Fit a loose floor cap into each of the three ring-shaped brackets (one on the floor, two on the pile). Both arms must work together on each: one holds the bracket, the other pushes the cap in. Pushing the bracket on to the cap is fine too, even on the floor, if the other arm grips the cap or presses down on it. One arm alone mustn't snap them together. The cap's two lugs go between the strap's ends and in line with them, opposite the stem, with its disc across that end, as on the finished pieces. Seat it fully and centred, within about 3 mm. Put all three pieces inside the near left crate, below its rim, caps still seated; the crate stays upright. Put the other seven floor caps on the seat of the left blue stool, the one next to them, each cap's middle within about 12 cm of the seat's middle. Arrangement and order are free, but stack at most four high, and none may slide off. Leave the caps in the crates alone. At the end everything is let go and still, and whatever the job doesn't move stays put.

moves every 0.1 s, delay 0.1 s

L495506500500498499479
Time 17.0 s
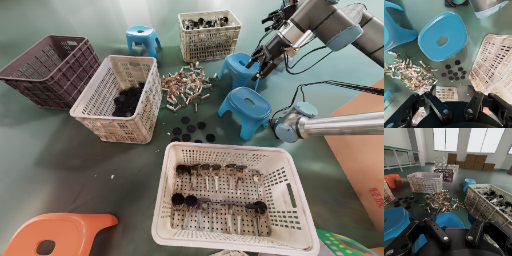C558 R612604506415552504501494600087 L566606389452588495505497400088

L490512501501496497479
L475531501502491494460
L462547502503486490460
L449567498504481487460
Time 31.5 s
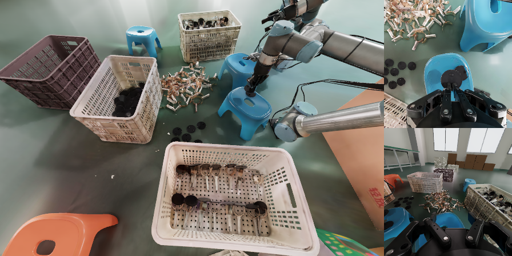C558 R612604506415552504501494600087 L592644404500600500591500542009

L559541467
L539534477
L525527485
L514519491500500500523
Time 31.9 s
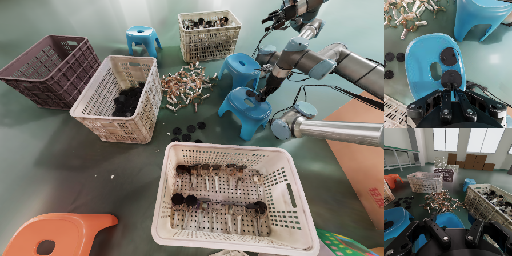C558 R612604506415552504501494600087 L607654396500600500591500542009

L507513495500500500523
L504507497500500500523
L502504499500500500523
L501501500500500500519
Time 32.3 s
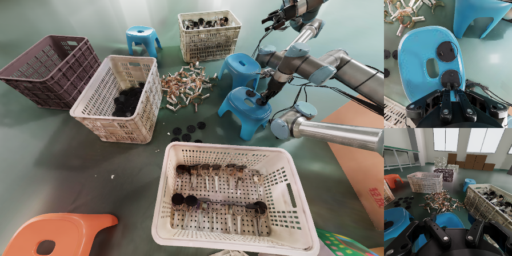C558 R612604506415552504501494600087 L610658394500600500591500542020

L500500500500500500505
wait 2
L494495503
L488490505500501500500
L470477511500503500500
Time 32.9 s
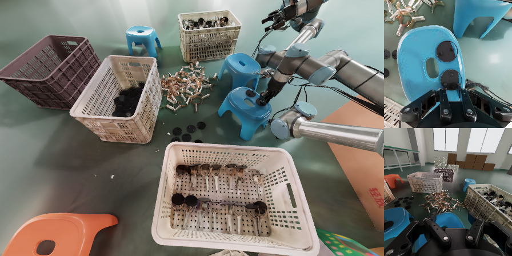C558 R612604506415552504501494600087 L610658394500600500591500542032

L454465516500504500500
L434456521500505500500
L420451523500506500500
L406456521500507500500
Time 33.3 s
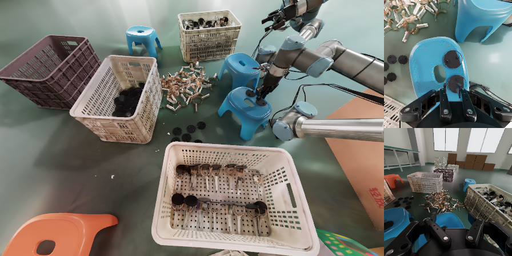C558 R612604506415552504501494600087 L600650397500600500592500539032

L396462518500507500500
L389477509500507500500
L385489502500507500500
L385505492500507500500
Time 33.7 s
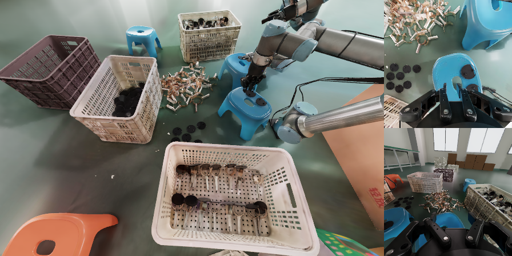C558 R612604506415552504501494600087 L577641402500600500594500534032

L386517484500507500500
L390530475500506500500
L394539469501506500500
L400548462501506500500
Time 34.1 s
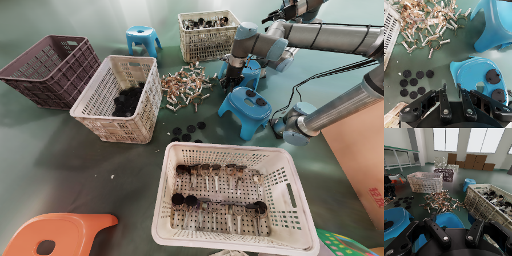C558 R612604506415552504501494600087 L550643399500600500596500528032

L405555457501505500500
L413562451500505500500
L418567447500505500500
L425572443500505500500
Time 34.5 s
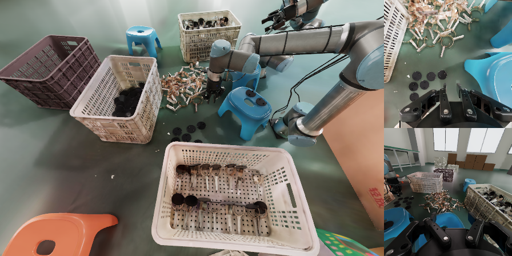C558 R612604506415552504501494600087 L526656390500600500597500524032

L430575440500505500500
L435578438500504500500
L438579436500504500500
L443577438500504500500
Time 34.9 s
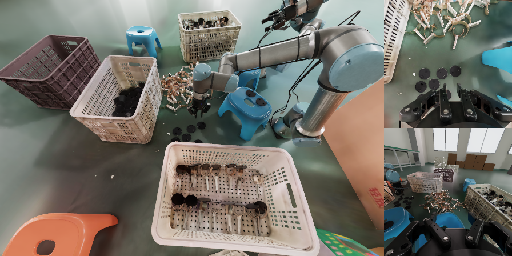C558 R612604506415552504501494600087 L509673376500600500598500520032

L447575439500504500500
L458562450500503500500
L468549460
L479533473
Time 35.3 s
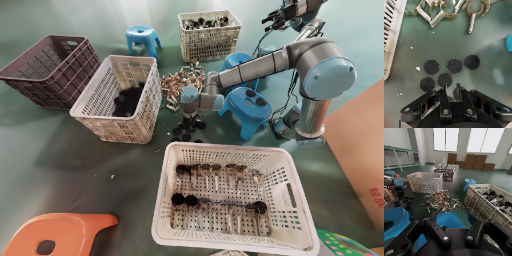C558 R612604506415552504501494600087 L496691362500600500599500517032

L488520484
L493511491
L497506495
L498503497
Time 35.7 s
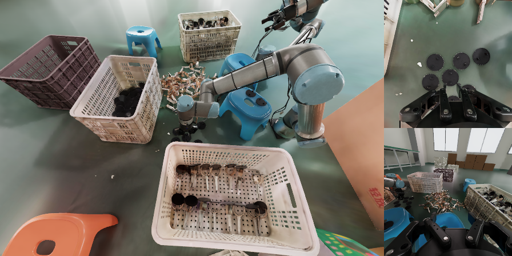C558 R612604506415552504501494600087 L493697357500600500599500516032

L499502498
L499501498
hold
hold
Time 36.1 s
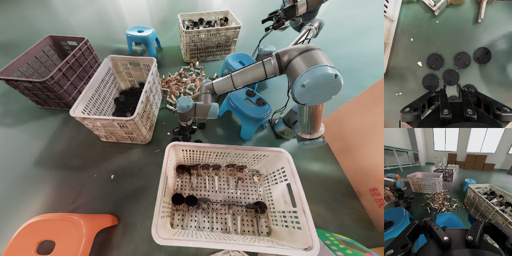C558 R612604506415552504501494600087 L492697357500600500599500516032

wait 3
L501506501
L501512500500501499500
L501521500
L501528500500502499500
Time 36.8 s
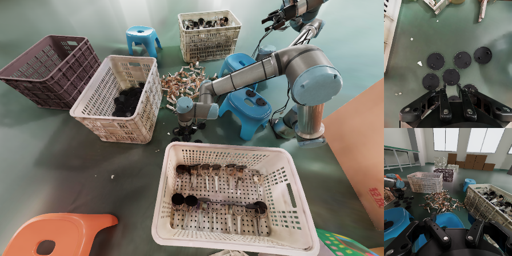C558 R612604506415552504501494600087 L492698357500600500599500516032

L501528500
L500525499
L500519499500501500495
L500514500500501500495
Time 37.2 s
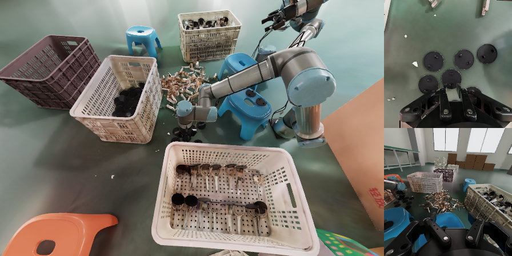C558 R612604506415552504501494600087 L492704357500600500599499514032

L501509500500501500468
L501505500500500500468
L501502500500500500471
L501501500500500500473
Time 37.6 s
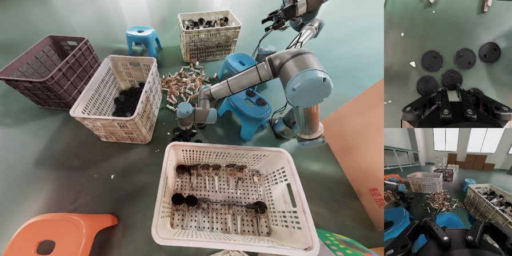C558 R612604506415552504501494600087 L492707356500600500599500514023

L501501500500500500481
L501501500500500500492
L501501500500500500492
L504494504500500500492
L508487508
L518469520
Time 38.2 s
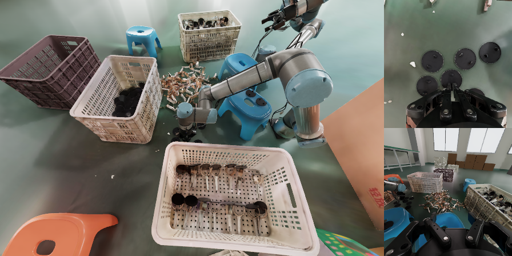C558 R612604506415552504501494600087 L492707357500600500599500514009

L526450532
L536433543
L544422550
L551416554
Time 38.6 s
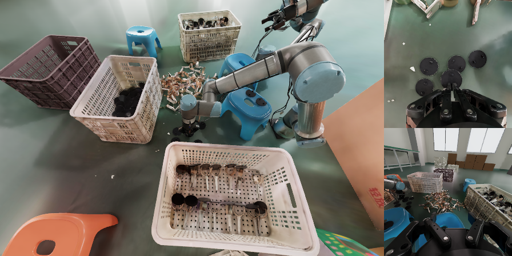C558 R612604506415552504501494600087 L498697363500600500599500514009

L557413556
L563414555
L569416554
L576421551
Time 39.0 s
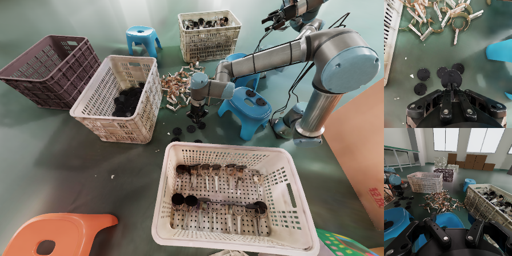C558 R612604506415552504501494600087 L511676376500600500599500514009

L582425548
L591433543
L597440539
L605453532
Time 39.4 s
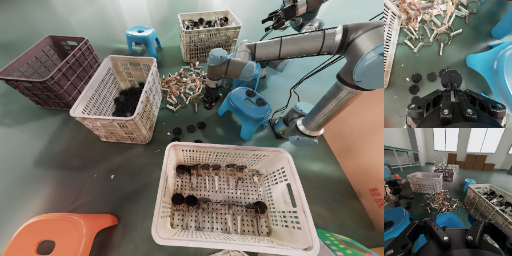C558 R612604506415552504501494600087 L530658388500600500599500514009

L610464527
L614481518
L617494511
L612510503
